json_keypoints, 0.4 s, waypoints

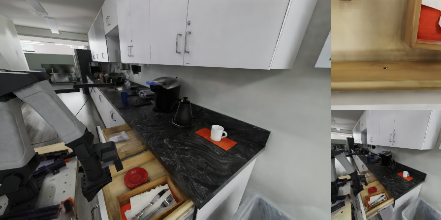R 167 -40 156, 9 0 -100, 2 -100 0, 27. Camera 230 -480 664, 51 78 -36, 84 -54 3
{"arm": {"points": [157.1, -39.8, 275.9, 166.9, -16.7, 156.3, 167.9, -63.2, 156.4]}}

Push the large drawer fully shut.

{"arm": {"points": [158.1, -41.3, 276.2, 169.6, -18.4, 156.6, 171.0, -65.2, 157.0]}}
